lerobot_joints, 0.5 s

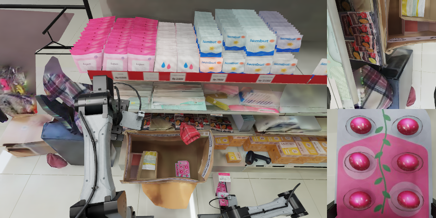R joints -78 188 52 53 -27 -74, 110 -354 65, 47 -1 -88, -4 -100 -1, 74. L joints 7 89 113 -90 8 104, 312 213 735, 41 -9 -91, -90 13 -42, 98. Camera -59 73 1268, 63 -3 -77, -3 -100 2
{"right_j1.pos": -78.1, "right_j2.pos": 187.9, "right_j3.pos": 52.0, "right_j4.pos": 52.7, "right_j5.pos": -27.4, "right_j6.pos": -74.3, "right_grip.pos": 75, "left_j1.pos": 7.0, "left_j2.pos": 88.8, "left_j3.pos": 112.9, "left_j4.pos": -90.3, "left_j5.pos": 8.2, "left_j6.pos": 103.6, "left_grip.pos": 100}

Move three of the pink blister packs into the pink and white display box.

{"right_j1.pos": -70.3, "right_j2.pos": 188.3, "right_j3.pos": 52.9, "right_j4.pos": 57.5, "right_j5.pos": -26.4, "right_j6.pos": -64.2, "right_grip.pos": 33, "left_j1.pos": 7.0, "left_j2.pos": 88.8, "left_j3.pos": 112.9, "left_j4.pos": -90.3, "left_j5.pos": 8.2, "left_j6.pos": 103.6, "left_grip.pos": 100}
